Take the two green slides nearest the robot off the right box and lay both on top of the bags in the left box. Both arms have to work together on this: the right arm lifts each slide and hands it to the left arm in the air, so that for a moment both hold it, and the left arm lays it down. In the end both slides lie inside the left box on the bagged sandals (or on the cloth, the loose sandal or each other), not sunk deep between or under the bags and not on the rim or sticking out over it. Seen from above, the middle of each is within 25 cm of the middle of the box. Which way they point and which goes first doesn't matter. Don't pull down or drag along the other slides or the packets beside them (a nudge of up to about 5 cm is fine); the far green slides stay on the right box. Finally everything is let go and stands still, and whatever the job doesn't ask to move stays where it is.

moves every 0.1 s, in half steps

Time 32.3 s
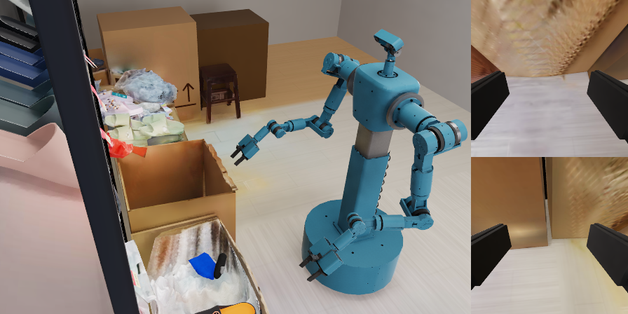C534 R497844744429568479472502596072e620806788 L576858550429567478470500595073e704809584 E500536

R499490504494502500460 L499490497504498499471 B500500502
R499478510490502499460 L502480494511496499471
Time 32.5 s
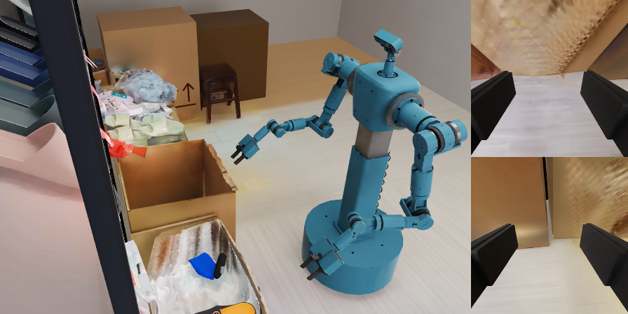C534 R497843744430567477473505596051e620805790 L577857550430568479469497595054e703808583 E500536

R496460520480504498473e485490560 L499456485518494502483
R491444527471508499489e483484579 L498438480527490502495
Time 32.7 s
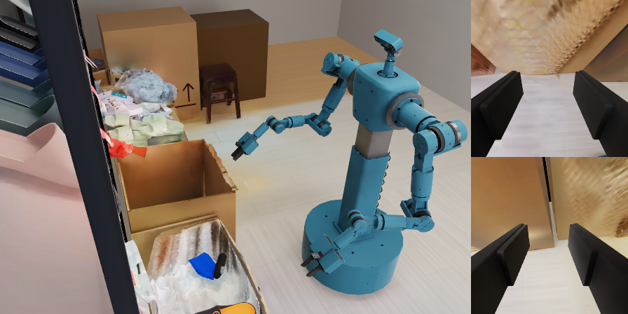C534 R496838746430566472475515596036e618804795 L576852549430570484467489594046e702808579 E500536

R490426543465510497495 L493416475535488503500
R489412547455512496500 L493402470541486503500
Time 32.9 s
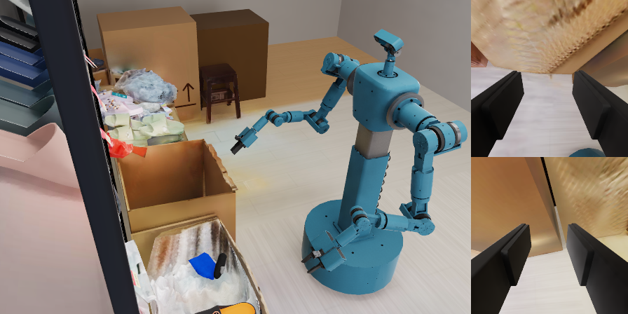C534 R496832748430563466478525594033e617803801 L576845548430571489463478590045e700807574 E500536

R487406548453514497500 L490392465541484503500
R489406549453512495500e494478572 L490392465543484503500
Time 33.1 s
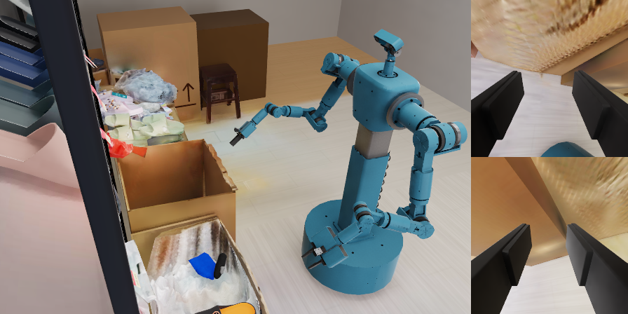C534 R494819754429555457485548586032e617801808 L575831544430572499457459580045e695804565 E500536

R489406549451512495500e494476572 L490390465542484505500
R487406553453514497500 L491390463542484505500
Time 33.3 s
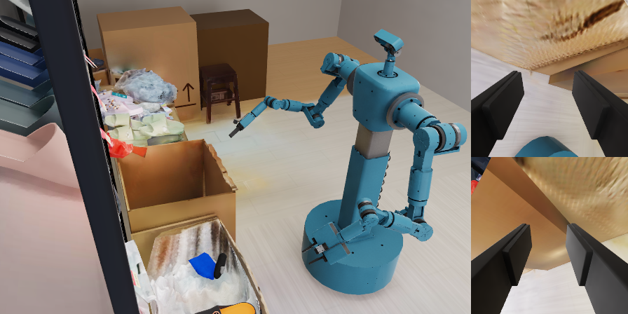C534 R492809760427548451490564577032e616799815 L573819540429570507453446569045e690800559 E500536

R488406551453514497500 L490392465543484503500
R489406549451512495500 L491390463543484503500
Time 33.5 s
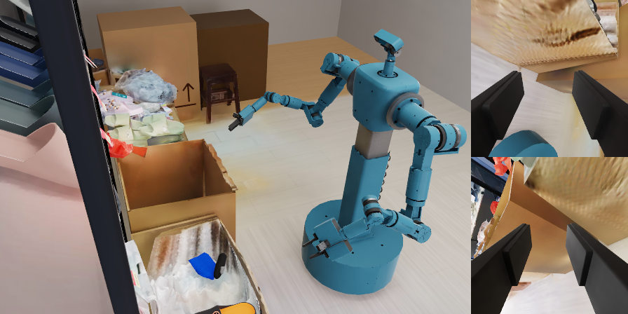C534 R492802764426542447494574567032e617799817 L573810538428568512450437559045e686797554 E500536

R489406549451512495500 L490392465542484505500
R489406549453512497500 L490394465541484503500
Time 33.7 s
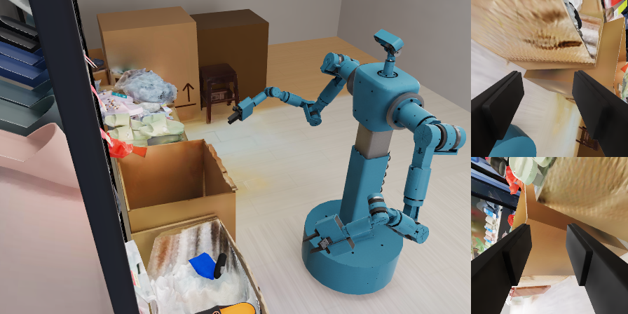C534 R490790770424531443500588547032e616798819 L571796534426564521447425540045e679792548 E500536

R489408547453512495500 L493410470535488503500
R489408547453514495500 L495426475528490503500e459474485
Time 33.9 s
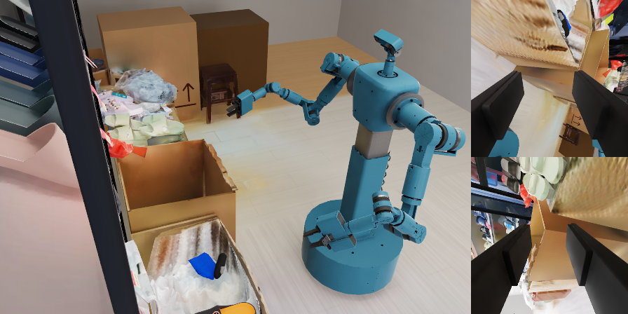C534 R489780776421521442504595530032e616798820 L570786530424560525446421528044e675788544 E500536

R492422537461512498500 L497450484520492502500e466484495
R495438530469508498500 L497466491512496502500
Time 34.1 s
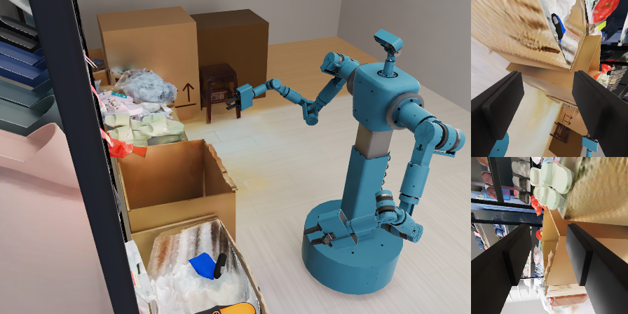C534 R488772780419514443506598516032e615798819 L570781529423558528446418522044e672787544 E500536

R495456522478504497500 L501488496
R498472514485504500500
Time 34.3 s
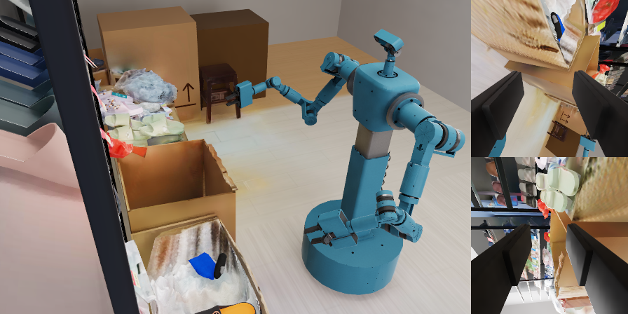C534 R487768782419511443507599509032e614798819 L570780529423557528446418520044e671786543 E500536

R500486506494502500500
R503496499
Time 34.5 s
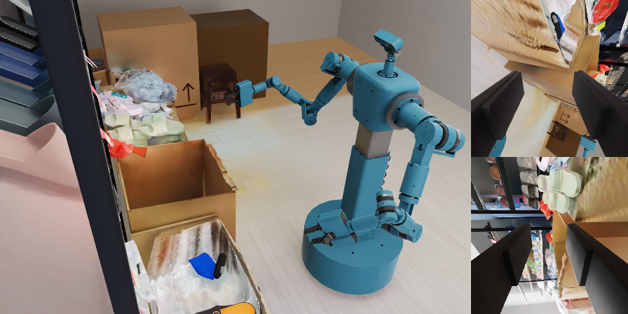C534 R487767782418509443507600506032e614798818 L570780529423557528446418520044e671786543 E500536

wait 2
B505500500
B510500500
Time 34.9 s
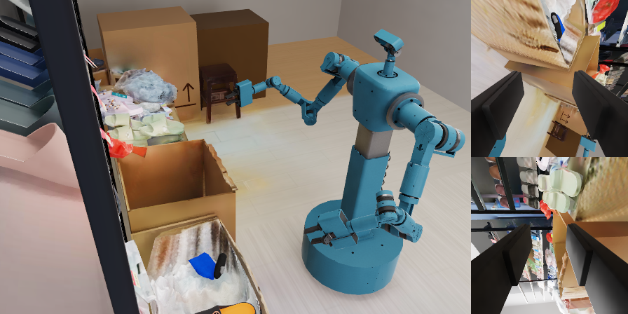C534 R487766782418509443507600506032e613798818 L569780529423557528446418520044e671786543 E500536

B515500500
B518500500
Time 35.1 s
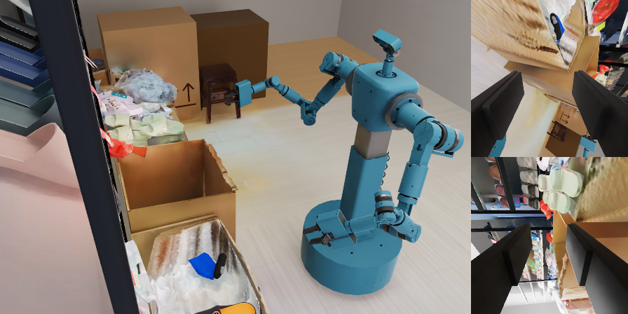C534 R485766782418509443507600506032e612798818 L568780528423557528446418520044e669786543 E500536

B519500500
B519500500
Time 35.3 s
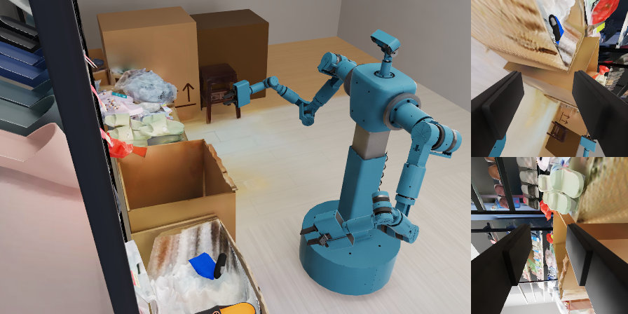C534 R483766781418509443507600506032e609798817 L565780527423557528446418520044e667786542 E500536

B519500500
B519500500
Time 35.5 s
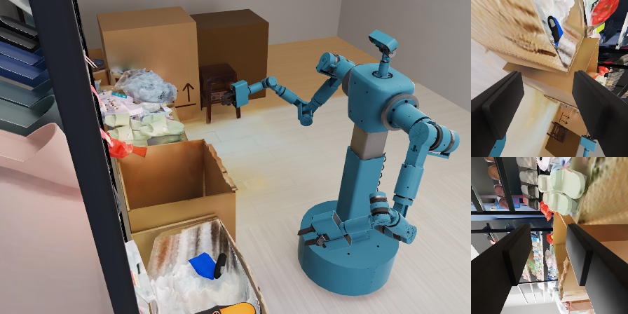C534 R480766780418509443507600506032e607798816 L563780527423557528446418520044e664786541 E500536

B519500500
B519500500
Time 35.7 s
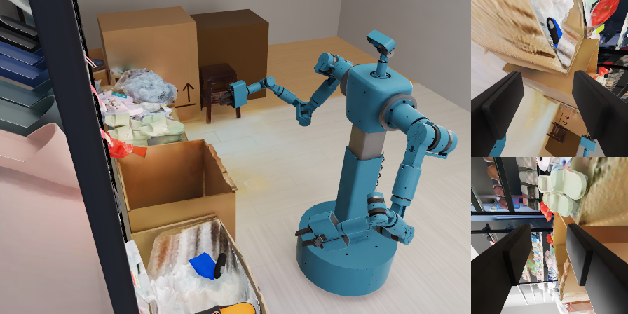C534 R478766779418509443507600506032e605798816 L561780526423557528446418520044e662786540 E500536

B519500500
B519500500
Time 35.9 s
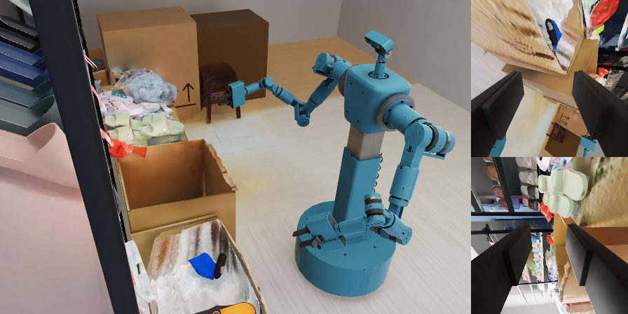C534 R475766778418509443507600506032e602798815 L558780525423557528446418520044e659786539 E500536

B519500500
B519500500
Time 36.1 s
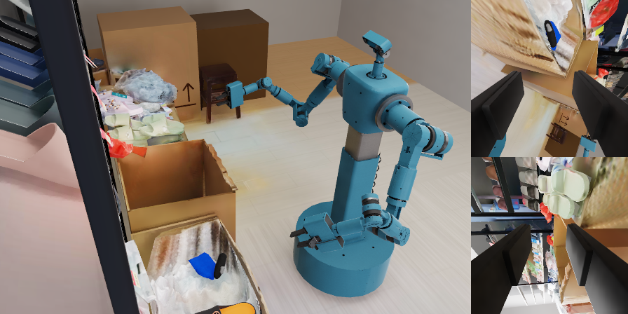C534 R473766778418509443507600506032e600798814 L556780524423557528446418520044e657786539 E500536

B519500500
B519500500
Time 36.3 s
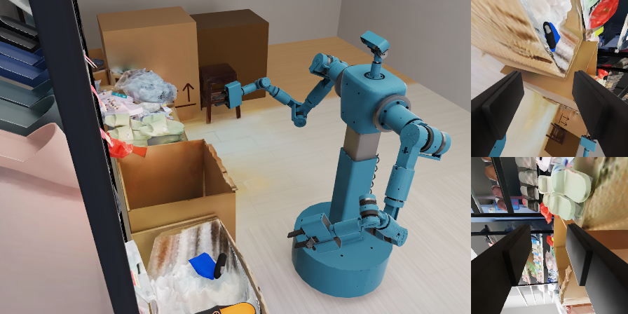C534 R471766777418509443507600506032e597798813 L553780524423557528446418520044e654786538 E500536

B519500500
B519500500
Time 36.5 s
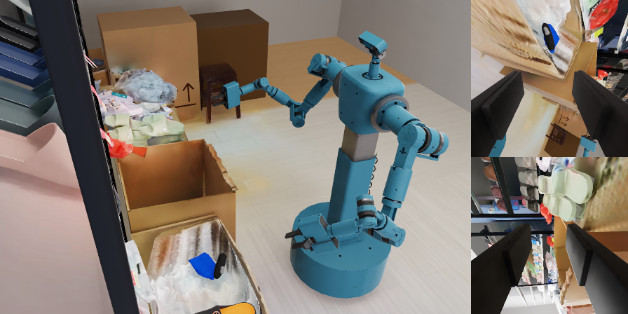C534 R468766776418509443507600506032e595798812 L551780523423557528446418520044e652786537 E500536

B519500500
B519500500
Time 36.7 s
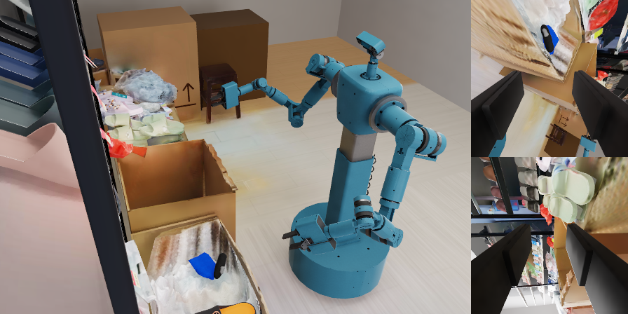C534 R466766775418509443507600506032e592798811 L548780522423557528446418520044e650786536 E500536

B519500500
B519500500
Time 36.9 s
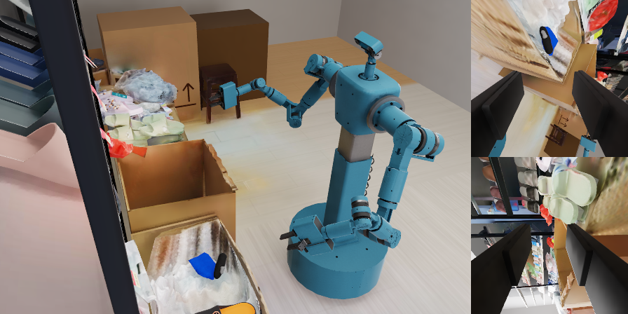C534 R464766775418509443507600506032e591798811 L546780521423557528446418520044e648786536 E500536

B519500500
B519500500
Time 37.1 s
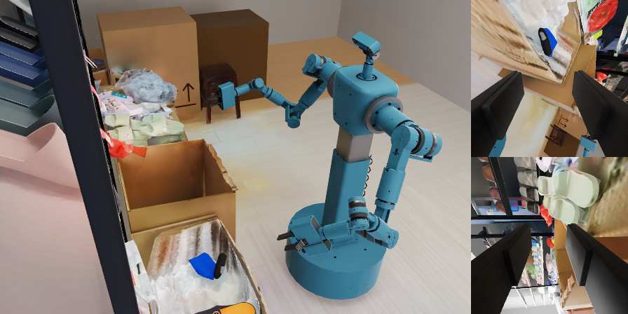C534 R461766774418509443507600506032e588798810 L544780521423557528446418520044e645786535 E500536

B519500500
B519500500
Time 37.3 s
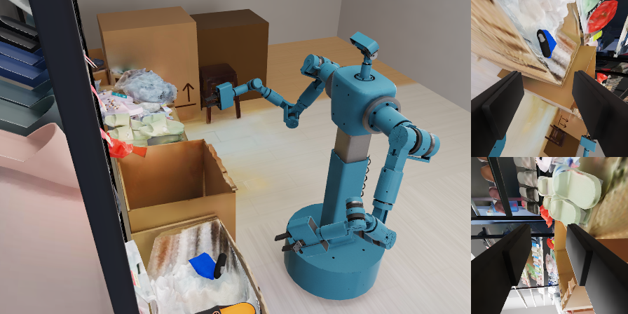C534 R458766773418509443507600506032e585798809 L541780520423557528446418520044e642786534 E500536

B519500500
B519500500
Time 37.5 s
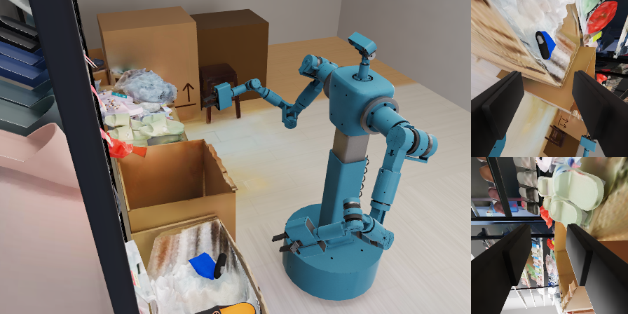C534 R456766772418509443507600506032e583798808 L539780519423557528446418520044e640786533 E500536

B519500500
B519500500
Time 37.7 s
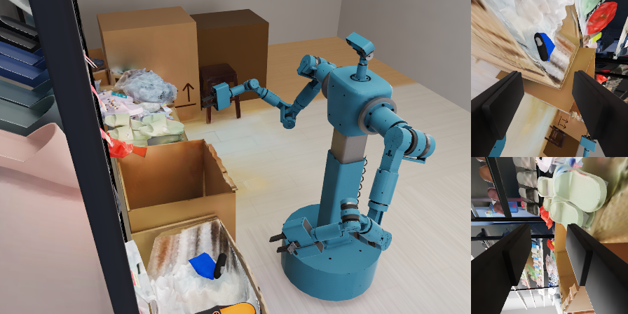C534 R454766771418509443507600506032e580798808 L536780518423557528446418520044e637786532 E500536

B519500500
B519500500
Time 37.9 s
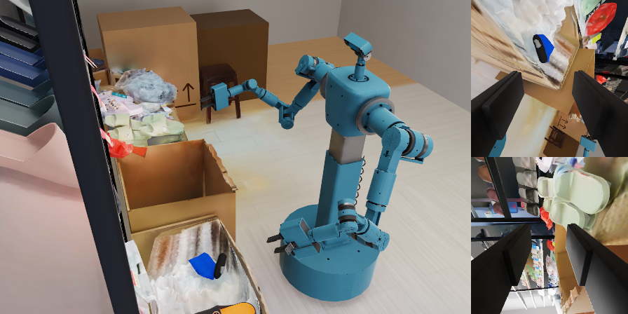C534 R451766771418509443507600506032e578798807 L534780517423557528446418520044e635786532 E500536

B519500500
B519500500
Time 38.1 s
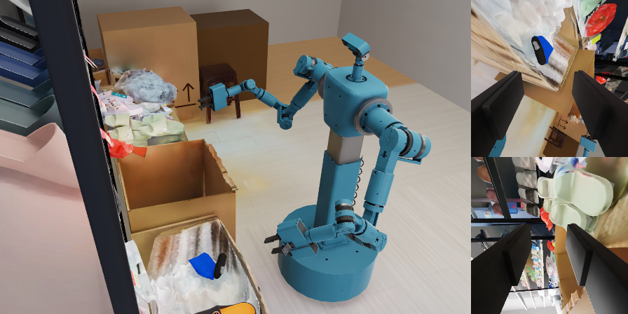C534 R449766770418509443507600506032e575798806 L531780517423557528446418520044e633786531 E500536

B519500500
B519500500
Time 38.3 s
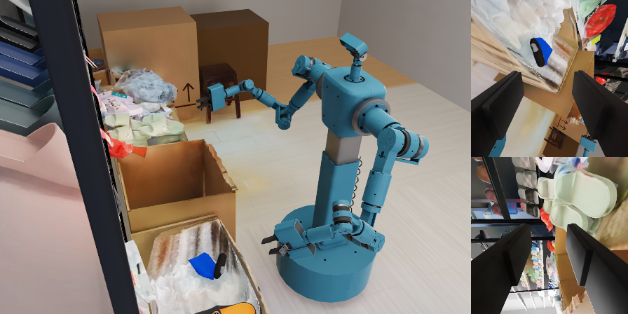C534 R447766769418509443507600506032e574798805 L529780516423557528446418520044e631786530 E500536

B519500500
B519500500
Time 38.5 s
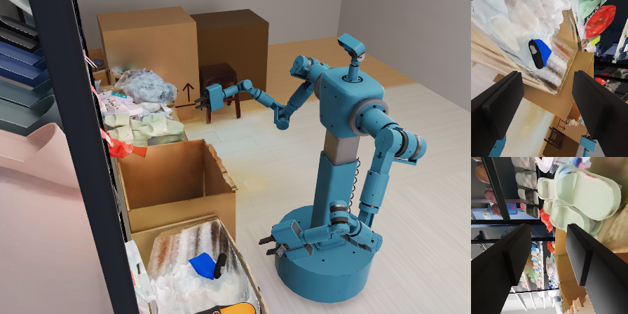C534 R444766768418509443507600506032e571798805 L526780515423557528446418520044e628786529 E500536

B519500500
B519500500
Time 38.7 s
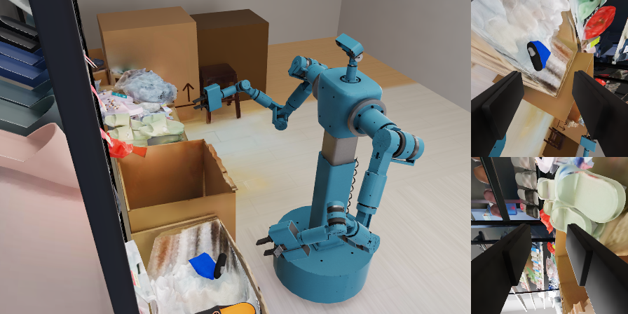C534 R442766768418509443507600506032e569798804 L525780514423557528446418520044e626786529 E500536

B519500500
B519500500
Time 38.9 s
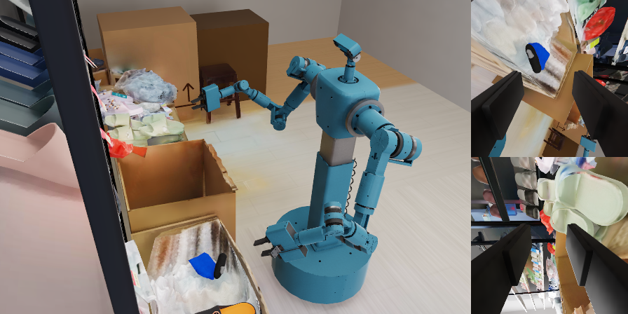C534 R439766767418509443507600506032e566798803 L522780513423557528446418520044e623786528 E500536

B519500500
B519500500
